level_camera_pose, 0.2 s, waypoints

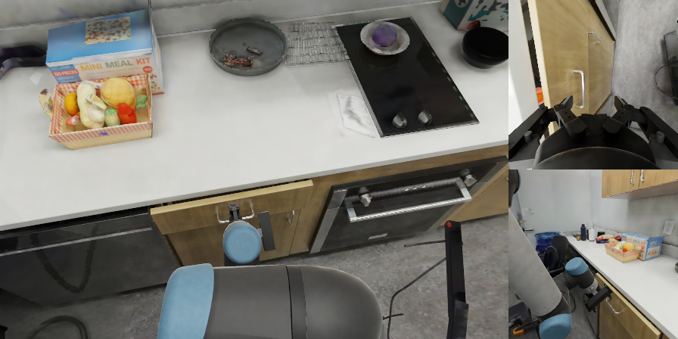R -46 970 381, -8 89 44, 18 45 -88, 85. Camera 891, 0 86 51, 100 0 0
R488743345492589544518545412085

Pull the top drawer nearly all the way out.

R488743344491590543519544412085
